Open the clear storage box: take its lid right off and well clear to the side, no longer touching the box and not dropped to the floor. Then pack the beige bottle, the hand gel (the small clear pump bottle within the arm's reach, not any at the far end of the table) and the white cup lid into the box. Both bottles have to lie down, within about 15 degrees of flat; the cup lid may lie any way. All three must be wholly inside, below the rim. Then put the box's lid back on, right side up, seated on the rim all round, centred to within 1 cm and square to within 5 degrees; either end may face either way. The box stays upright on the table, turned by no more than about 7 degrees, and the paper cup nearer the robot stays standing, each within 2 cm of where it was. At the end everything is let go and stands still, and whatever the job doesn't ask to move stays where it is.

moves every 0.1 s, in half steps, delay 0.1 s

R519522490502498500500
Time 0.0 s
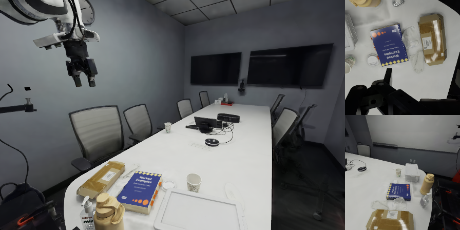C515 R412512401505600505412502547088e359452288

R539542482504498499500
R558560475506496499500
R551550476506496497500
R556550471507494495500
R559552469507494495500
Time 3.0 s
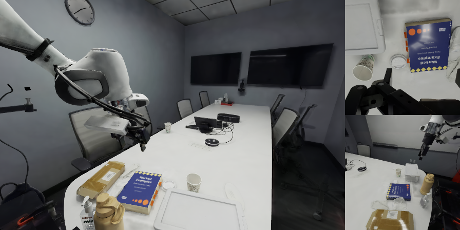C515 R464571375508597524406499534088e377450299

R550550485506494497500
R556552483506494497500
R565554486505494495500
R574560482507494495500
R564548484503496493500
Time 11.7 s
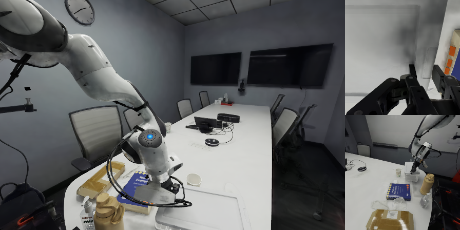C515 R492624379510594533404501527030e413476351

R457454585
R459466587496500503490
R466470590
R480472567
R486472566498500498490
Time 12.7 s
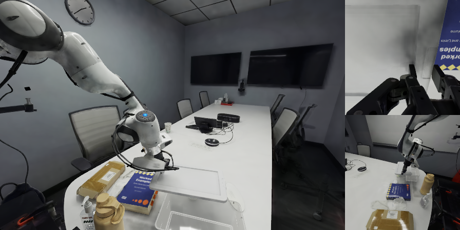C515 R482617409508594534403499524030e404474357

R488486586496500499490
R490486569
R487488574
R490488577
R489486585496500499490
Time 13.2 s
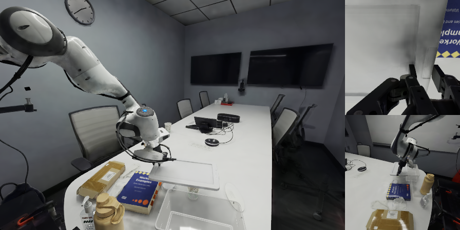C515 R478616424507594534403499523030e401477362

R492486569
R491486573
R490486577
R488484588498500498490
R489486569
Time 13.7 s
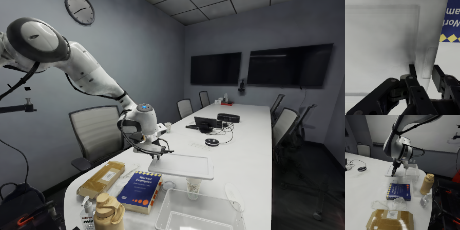C515 R476615438508594535402500522030e399481366

R487486574
R488486578496500501490
R486484588
R491484571
R489486573494498501490
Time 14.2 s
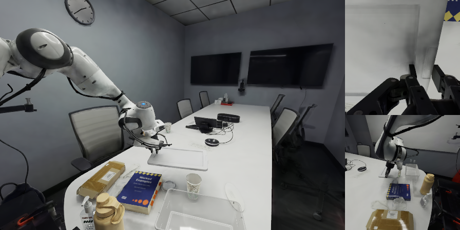C515 R473614451507593536402500521030e397485370

R490486575494498501490
R490484587494498501490
R492486569494500499490
R491492573494500499490
R490498577494498499490
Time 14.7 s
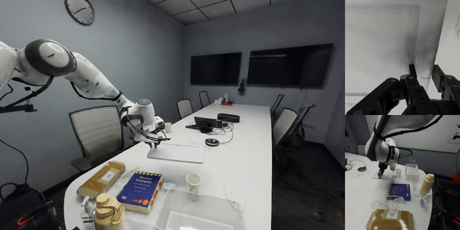C515 R469613465506593536402499519030e395491375

R488498588494498499490
R493496571493498497490
R493510571493500497490
R493524571493500497490
R492536579493498497490
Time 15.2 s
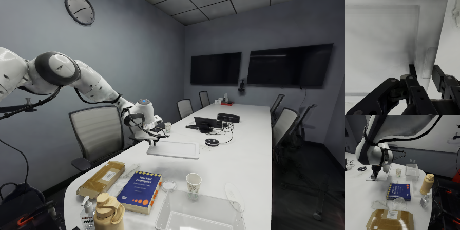C515 R466616479505593536402498518030e394500380

R495526562493498497490
R499544547493500497490
R502558534493500497490
R503572528493500497490
R504554522493500497490
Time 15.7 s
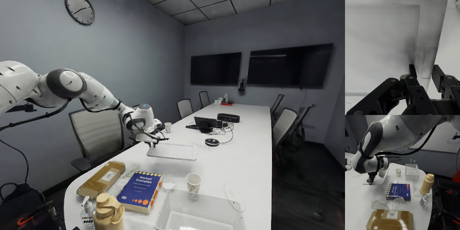C515 R464625486505593535401498517030e395511383

R506558519
R507560517
R507568517
R509574517
R511574516
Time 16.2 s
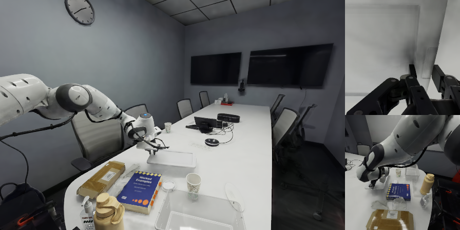C515 R464640487503594533401498517030e397523385

R510548519
R510540521501500494490
R508530523501498494490
R506522523
R506518519
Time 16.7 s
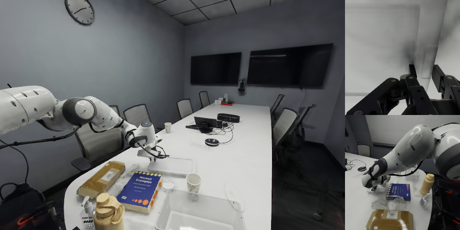C515 R464654486503594534401498516030e400535384

R505514515
R503506516
R503504514
R501502514
R500502512
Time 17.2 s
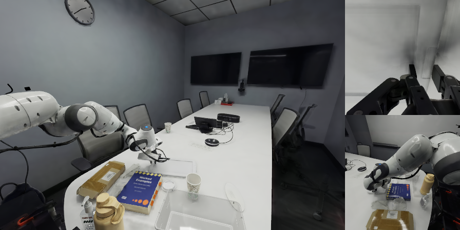C515 R465658487504594534401498516030e401540383

R498504509
R497508507
R495510507
R495506507
R495502507
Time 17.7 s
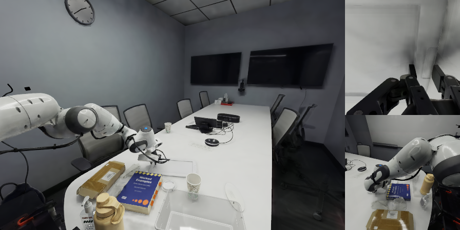C515 R465660487505594535401500516030e401542383

R495500507496502501520
R495500505496502499520
R493500505496502499520
R494500503496500499514
R495498505496500499505
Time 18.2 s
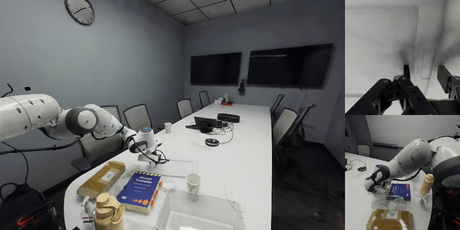C515 R465660487505594535401499517047e401543383

R497496505
R496496503
R498496500
hold
hold
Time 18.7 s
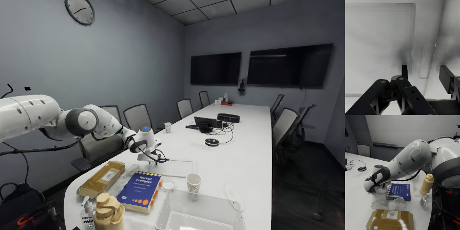C515 R464660488506594534401500517050e401543383

hold
hold
hold
hold
hold
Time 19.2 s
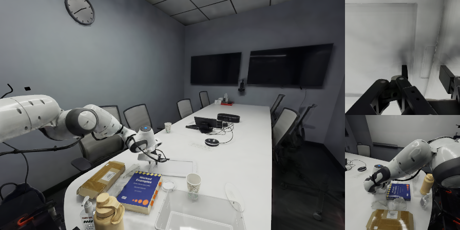C515 R465660487506594533401500517050e401542383

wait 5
R499460492
R497422484
R485392464494498501538
R473376442486496501538
R454404415475494499535
R437438394465492500526
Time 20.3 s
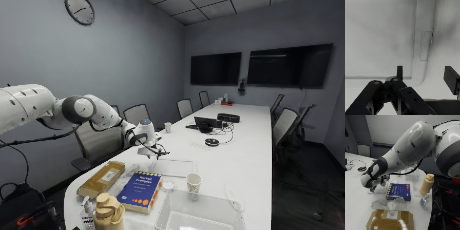C515 R465647486507595531402501517066e399531385

R432468387462494501517
R433484382459494499508
R438488385459496499500
R443486393461496499500
R444482397462496501500
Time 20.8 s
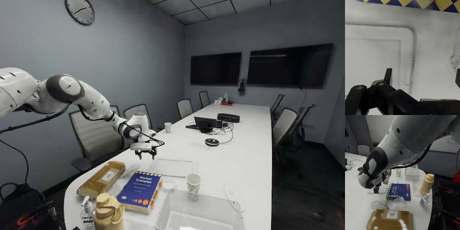C515 R455642467507600506401506512088e388514386

R442480399462496501500
R444480405464494503500
R444482405466494502500
R442482405464494503500
R444482409466494502500
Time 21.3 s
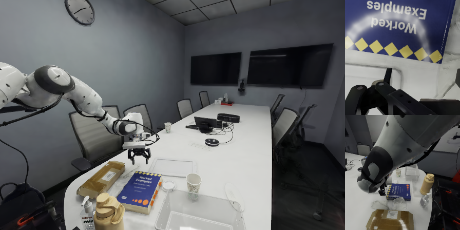C515 R447641452507598484401508508088e381509386

R442482409466494502500
R443482411464494503500
R445482413466494502500
R445482415466494502500
R443482413466494502500
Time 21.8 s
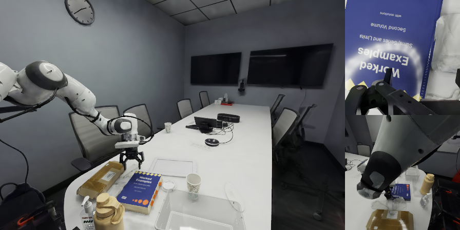C515 R439639436507592461400509504088e375506386

R444482417466496504500
R444484417466496504500
R444484417464494505500
R448484418466494504500
R446486419466494504500
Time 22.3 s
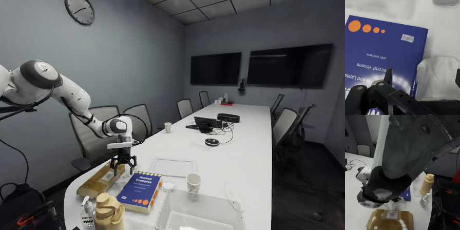C515 R430636419507580440400508500088e370505386

R444488419467494506500
R445492421467496506500
R445494421467496506500
R445498423467496506500
R450500426467494506500
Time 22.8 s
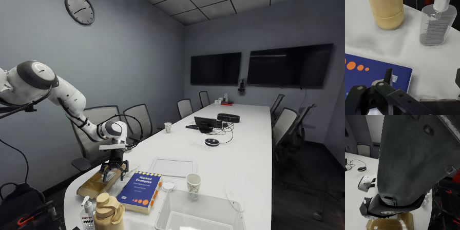C515 R421633402506563422400505497088e366506386

R462504448476494504500
R468506457480494504500
R471506463483496505500
R471504465483496505500
R472506471485498505500
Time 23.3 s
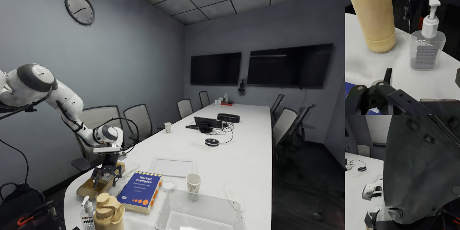C515 R416632393506551414400503495088e364508386

R475508476489496504500
R478508480491496504500
R479508484493496503500
R479506484493496503500
R479506484493498503500
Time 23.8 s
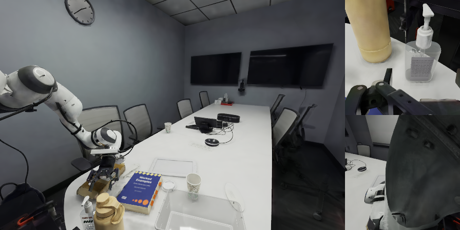C515 R413631388506545411400502494088e363509386

R481508485493498505500
R484510491495498505500
R489510496
R490510500
R490510502
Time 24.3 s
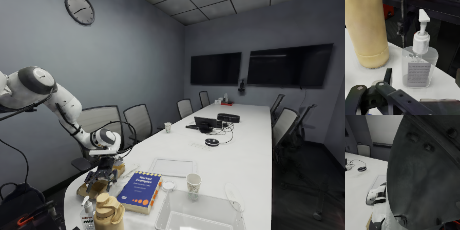C515 R412631386506542409400502495088e362510387

R490510502
R490510502
R494508503
R500506502
R505504503
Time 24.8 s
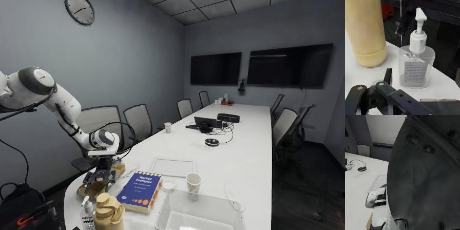C515 R410632386506541409400500493088e362510387

R505504503
R503504506
R501502504
hold
hold
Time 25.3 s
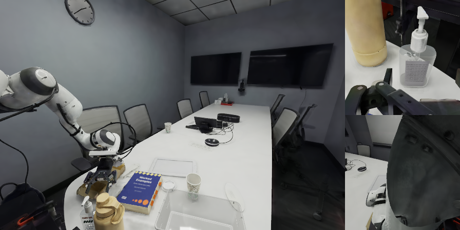C515 R411632386505542409400500494088e363510387

hold
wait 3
R503512471
R506522444500502500500
R506524434
R505528420500504500500
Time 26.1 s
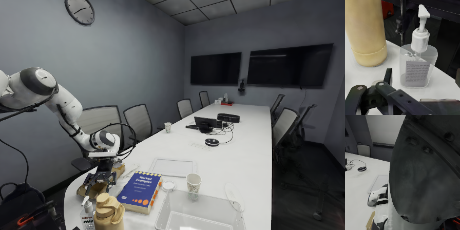C515 R411634383505542409400500494088e363510387

R503530416
R499530421
R496526425
R495520440
R495514452
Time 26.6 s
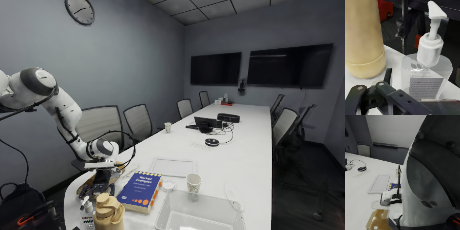C515 R413640370505541409400500494088e363510387

R494506471
R495502483
R494498491
R495496493
R495496493504504501460
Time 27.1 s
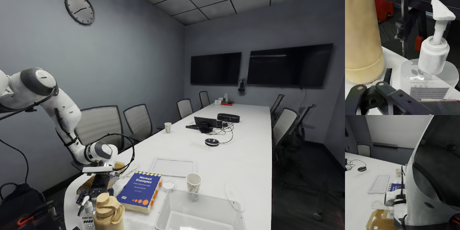C515 R413641366505541409400500494088e363510387

R495496493502504502460
R493496493502504502460
R493494497502504502460
R494496499502504502460
R494496501502504502460
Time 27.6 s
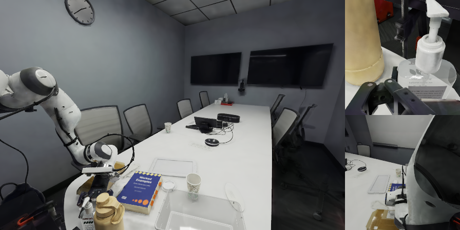C515 R413641365505541409400500494072e363509387

R494496501502504500460
hold
hold
hold
hold
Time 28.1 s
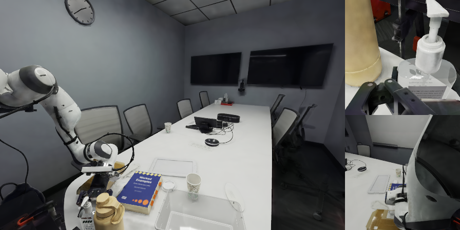C515 R412640365503542409400500496072e364507386

R502472500
R502442500
R502414500
R502390500
R504406497
R501432496496494499490
R503458493494494499490
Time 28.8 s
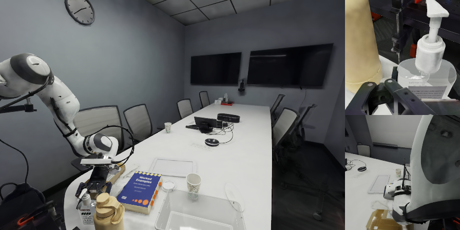C515 R411629367500545411400499499072e364498383

R506474491493492497490
R511482492491492496490
R511484494491492496490
R508486499493494497490
R506490501495496497490
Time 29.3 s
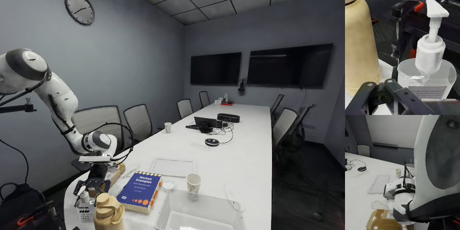C515 R411627365502543410400499497072e364495381

R506496501
R504500501
R504502501
R502504502
R502504502
R502504502
R502504502
R500504502
R500504502
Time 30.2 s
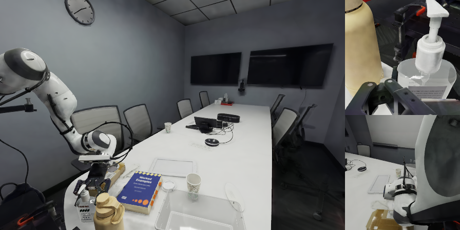C515 R412625365504542409400500496072e363496381

hold
hold
hold
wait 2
R521468516508508488490
R547436534514514475490
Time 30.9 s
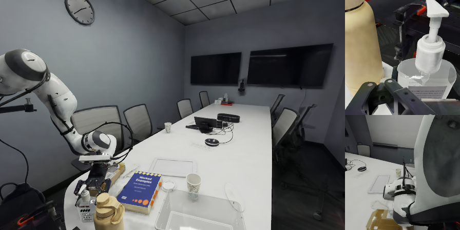C515 R412626365504542409400501496072e363495381

R567408544520518464490
R574390549525520461490
R570400540525522461490
R566416526526522463490
R547442512519516472490
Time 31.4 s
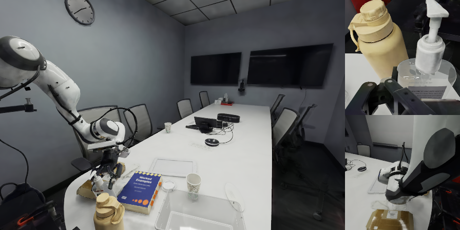C515 R427612373504551414403523509072e365489378

R553458500517516472490
R560470495519516470490
R551480492518514476490
R559484491522514474490
R567486489523516473490
